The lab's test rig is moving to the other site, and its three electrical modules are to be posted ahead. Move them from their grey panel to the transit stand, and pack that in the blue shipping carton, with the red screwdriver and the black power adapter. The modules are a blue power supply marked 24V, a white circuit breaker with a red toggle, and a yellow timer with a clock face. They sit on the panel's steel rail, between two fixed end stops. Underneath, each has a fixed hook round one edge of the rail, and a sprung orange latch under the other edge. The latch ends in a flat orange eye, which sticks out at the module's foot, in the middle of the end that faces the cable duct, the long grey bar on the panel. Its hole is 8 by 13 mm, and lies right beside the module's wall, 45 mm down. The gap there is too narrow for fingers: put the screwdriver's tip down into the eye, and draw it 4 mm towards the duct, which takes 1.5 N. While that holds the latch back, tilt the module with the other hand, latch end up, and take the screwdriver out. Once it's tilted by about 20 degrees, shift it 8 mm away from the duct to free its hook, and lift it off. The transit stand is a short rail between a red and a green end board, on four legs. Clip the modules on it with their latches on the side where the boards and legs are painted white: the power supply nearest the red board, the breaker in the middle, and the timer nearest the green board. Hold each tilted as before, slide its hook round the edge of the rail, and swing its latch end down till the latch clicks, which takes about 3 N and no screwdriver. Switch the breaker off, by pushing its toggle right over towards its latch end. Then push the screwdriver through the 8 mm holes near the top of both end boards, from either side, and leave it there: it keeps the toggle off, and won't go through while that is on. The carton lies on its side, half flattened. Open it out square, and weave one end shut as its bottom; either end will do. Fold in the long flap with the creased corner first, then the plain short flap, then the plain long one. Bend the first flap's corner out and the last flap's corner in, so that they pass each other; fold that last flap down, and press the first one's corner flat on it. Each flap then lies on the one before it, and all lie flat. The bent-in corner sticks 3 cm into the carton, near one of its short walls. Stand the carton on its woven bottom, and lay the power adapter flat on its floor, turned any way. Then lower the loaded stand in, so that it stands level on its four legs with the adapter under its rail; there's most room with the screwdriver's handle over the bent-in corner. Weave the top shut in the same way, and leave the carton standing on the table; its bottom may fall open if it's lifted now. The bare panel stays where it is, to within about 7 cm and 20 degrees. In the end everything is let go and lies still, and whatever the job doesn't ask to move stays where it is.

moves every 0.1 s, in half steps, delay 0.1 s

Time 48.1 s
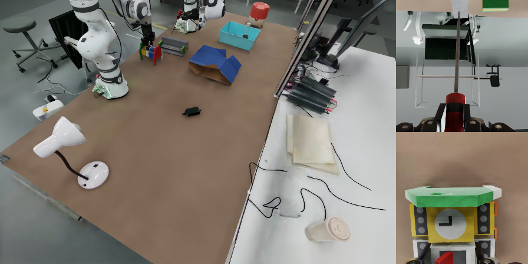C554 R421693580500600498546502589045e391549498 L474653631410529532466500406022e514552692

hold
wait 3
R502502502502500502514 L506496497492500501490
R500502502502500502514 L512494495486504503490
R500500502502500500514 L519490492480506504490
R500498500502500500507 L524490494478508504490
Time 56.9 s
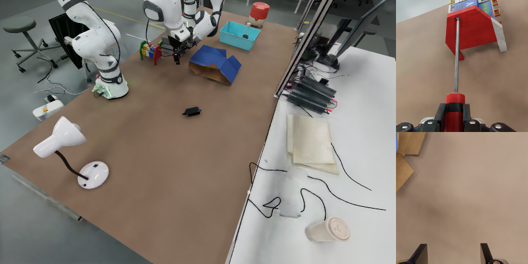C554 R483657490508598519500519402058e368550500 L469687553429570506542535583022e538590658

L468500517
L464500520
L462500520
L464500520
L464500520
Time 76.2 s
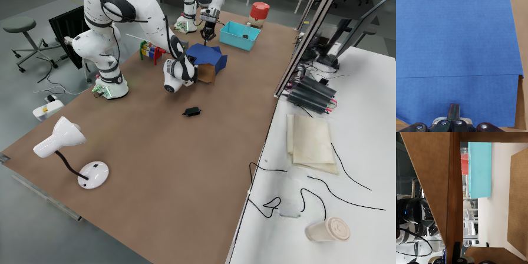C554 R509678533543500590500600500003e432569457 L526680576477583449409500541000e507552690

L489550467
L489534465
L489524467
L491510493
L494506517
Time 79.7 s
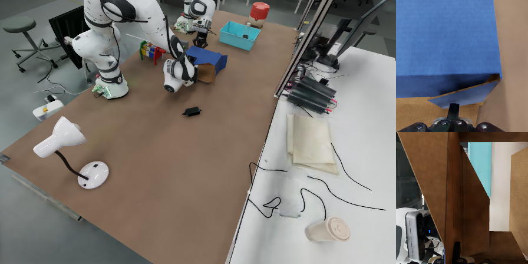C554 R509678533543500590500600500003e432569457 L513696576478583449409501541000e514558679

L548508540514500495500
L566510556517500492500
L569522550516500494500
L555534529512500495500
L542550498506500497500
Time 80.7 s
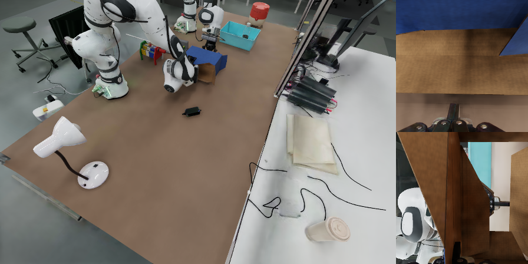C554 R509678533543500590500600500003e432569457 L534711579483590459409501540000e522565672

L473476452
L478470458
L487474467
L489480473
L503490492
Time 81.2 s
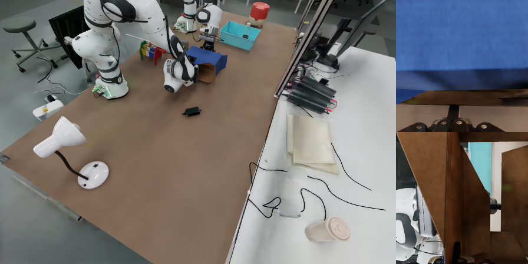C554 R509678533543500590500600500003e432569457 L529705569483590459408501540000e518565670

L519494506496500502500
L551494531490502505500
L573492545485502508500
L584484542485500508500
L581478528487500507500
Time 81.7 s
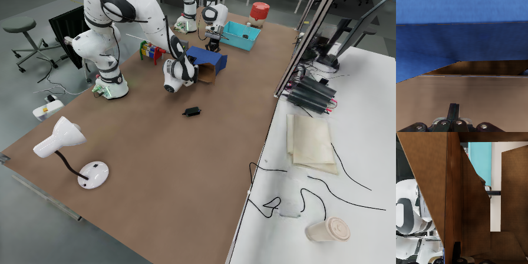C554 R509678533543500590500600500003e432569457 L541703574480586453408501540000e524564674

L576470501492502505500
L581464482
L583458466
L583460462
L581460460
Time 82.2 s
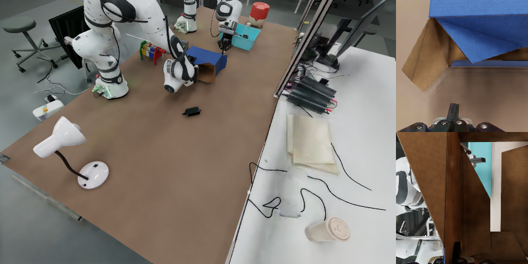C554 R509678533543500590500600500003e432569457 L563693571478583449409501541000e530564679

L579458460
L539464450
L502474440
L474494442
L476502456
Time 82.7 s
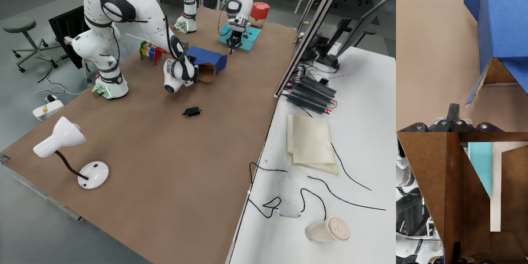C554 R509678533543500590500600500003e432569457 L572683557477583449409500541000e532567676

L480508496
L478508522
L473510535
L469510529
L465516515
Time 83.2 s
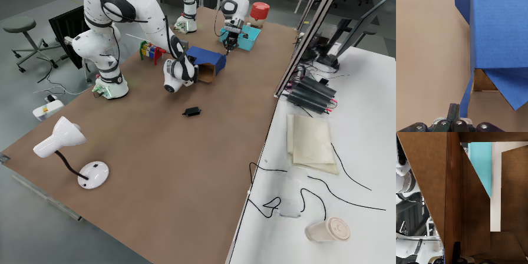C554 R509678533543500590500600500003e432569457 L567685559477583450409500541000e530566675

L465518511
L470518503
L476518496
L498506498
L514494503
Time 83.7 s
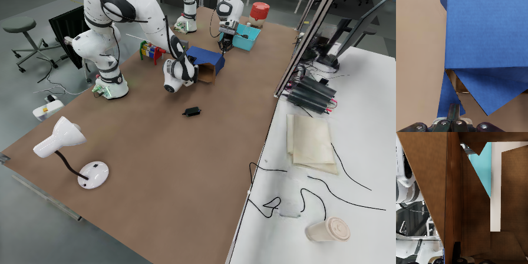C554 R509678533543500590500600500003e432569457 L560689560478583450409500541000e529565676

L533476511
L538468514
L540466516
L540468514
L531476513
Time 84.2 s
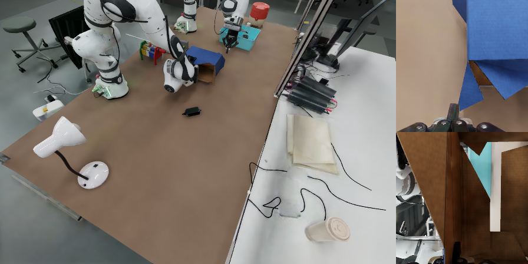C554 R509678533543500590500600500003e432569457 L569682563478583449409501541000e529564679

L523482510
L509494505
hold
hold
hold
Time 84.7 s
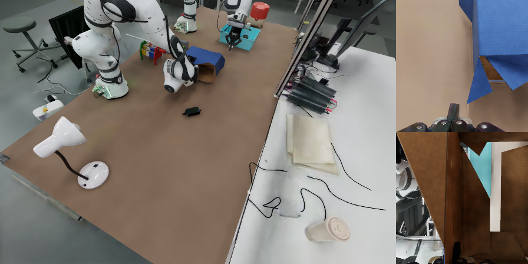C554 R509678533543500590500600500003e432569457 L572679564478583449409500541000e530564680

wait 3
L502510498498500500500
L504522498496500500500
L512552495492500503500
L517572492490500505500
L521586488490500505500
L520584482490500505500
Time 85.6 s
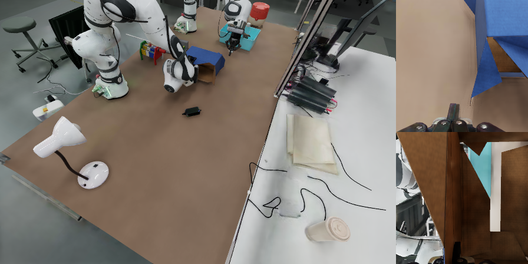C554 R509678533543500590500600500003e432569457 L575691564476580446409500541000e536569677

L498548458492500503500
L482516437
L467496447
L466504477
L469512517
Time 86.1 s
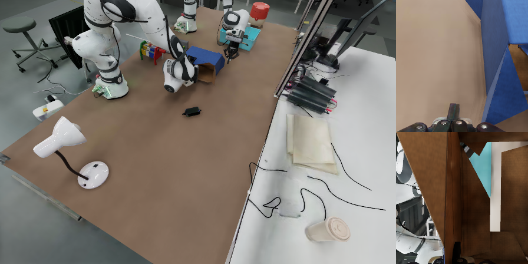C554 R509678533543500590500600500003e432569457 L571700554474578442409500541000e542578671

L465506530
L457502534
L453500529
L449500515
L449500511
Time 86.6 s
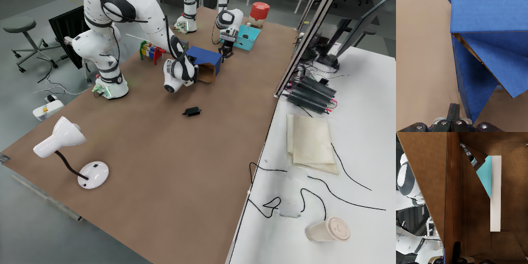C554 R509678533543500590500600500003e432569457 L560702560474578443409500541000e540574674

L451500497
L455500488
L466500481
L470502479
L490500497
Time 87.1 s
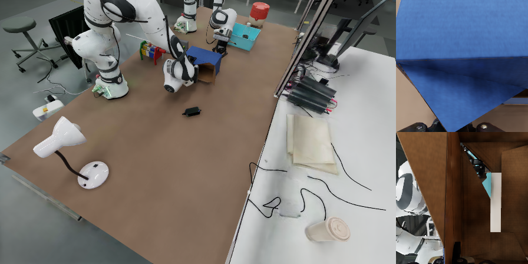C554 R509678533543500590500600500003e432569457 L549702558474578443409500541000e537572674

L503496514
L519484546
L523474570
L512450565
L501434548
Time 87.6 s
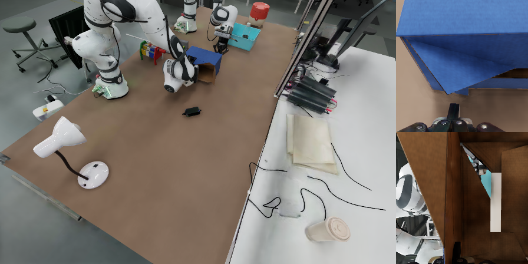C554 R509678533543500590500600500003e432569457 L553698567475578443409500541000e535568679

L486414521
L479412516
L474442482
L472478457
L483514449
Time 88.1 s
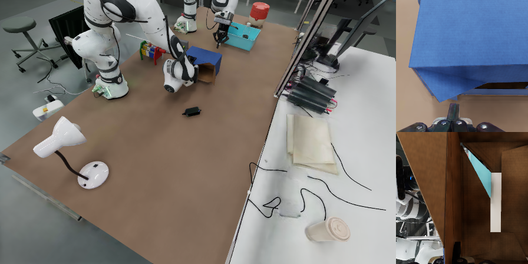C554 R509678533543500590500600500003e432569457 L548679569474578442409500541000e523557688

L498520462
L513526485
L517530492
L517536490
L515534485
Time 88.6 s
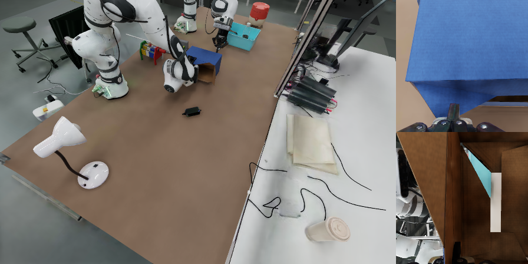C554 R509678533543500590500600500003e432569457 L549685563474578443409500541000e529562682

L510530475
L507528471
L501522472
L499516474
L495502492
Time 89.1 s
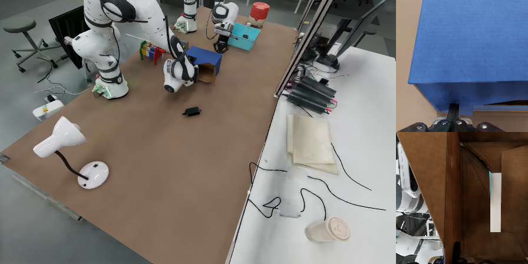C554 R509678533543500590500600500003e432569457 L550692558474578442409500541000e534567677

L493490511
L484472542
L476458565
L470452581
L468454583
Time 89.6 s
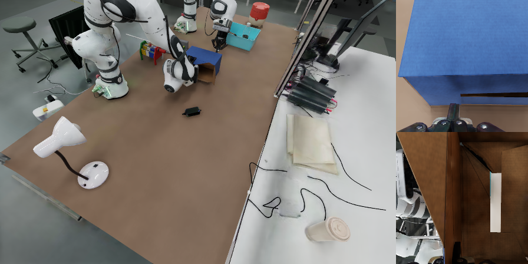C554 R509678533543500590500600500003e432569457 L546685568475578443409500541000e526560684

L462460586
L460466586
L462470580
L463472574
L475480551
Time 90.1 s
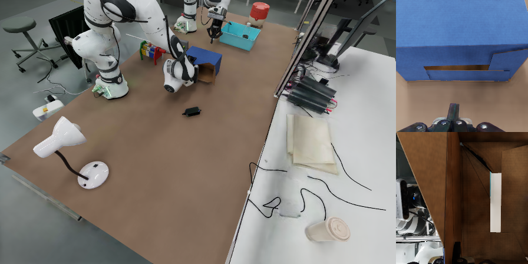C554 R509678533543500590500600500003e432569457 L538678587475578443409500541000e508550696

L483488532
L495494509
hold
hold
hold
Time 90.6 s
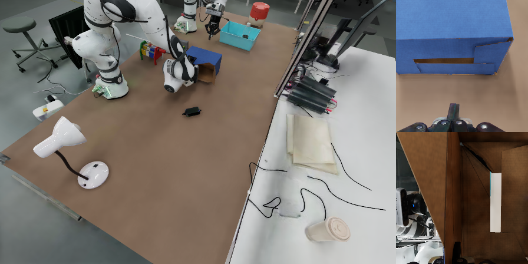C554 R509678533543500590500600500003e432569457 L535675593474578443409500541000e498548701

hold
L500498500e498500502
L496498502502498502500e496500502
L492498505506496501500e493498507
L487498507510494501500e489498511
L485496510514492501500e487498513
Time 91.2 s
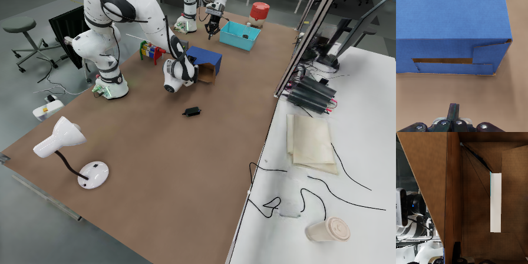C554 R509678533543500590500600500003e432569457 L534675593475579444408498539000e497548701

L483494512514490503500e488498517
L483492512514490503500e490496521
L479490512514488503500e492496525
L477488508514486501500e495496527
L475484506512486501500e497496530
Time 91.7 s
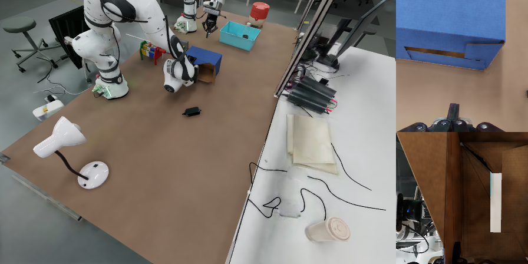C554 R509678533543500590500600500003e432569457 L528672596478585452404491528000e495547707

L473484507512484503500e501498532
L472484505510484503500e507498531
L470482501508486503500e509498531
L468486501506486503500e513498529
L470488503506486503500e517500527
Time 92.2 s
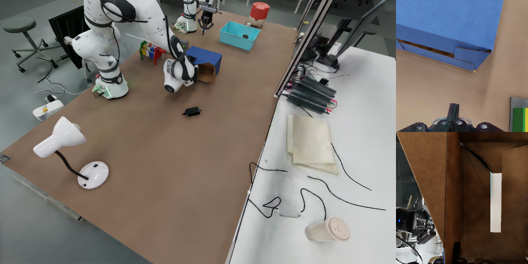C554 R509678533543500590500600500003e432569457 L521668596481588456402486515000e495546714

L468490501506486503500e520500524
L468492501505488506500e520500520
L474494499502490504500e520502516
L478496500502492504500e517502512
L482498500502494502500e515502509
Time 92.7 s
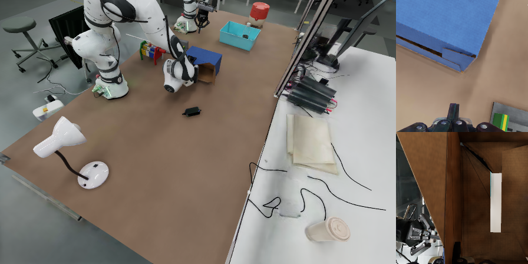C554 R509678533543500590500600500003e432569457 L513666596481589458402481503000e500546719

L490498501e509500505
Le504500504
hold
hold
hold
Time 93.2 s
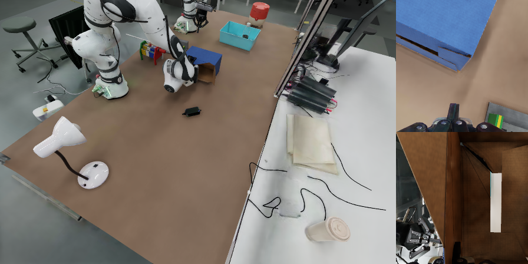C554 R509678533543500590500600500003e432569457 L511666597481589458402480502000e501547720

hold
L490498497502494502540
L478496496504490502540
R505490508494500505497 L447492491510480501540
R508482515487500507497 L429490489516472502540
